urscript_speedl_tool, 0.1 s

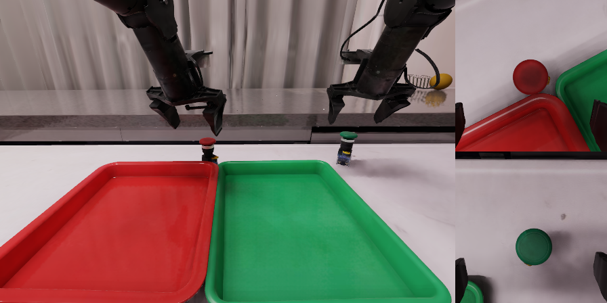R 279 123 483, -1 89 46, 100 0 1, 100. L -66 123 442, 21 89 40, 88 0 -47, 100. Camera 244, 0 38 92, 100 1 0

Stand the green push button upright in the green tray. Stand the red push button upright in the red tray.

speedl(in_tool([-0.007, 0.009, 0.066, 0.00, 0.00, 0.00]), a=5) # right
rq_move(0) # right
speedl(in_tool([0.031, 0.003, 0.075, 0.00, 0.00, 0.00]), a=5) # left
rq_move(0) # left
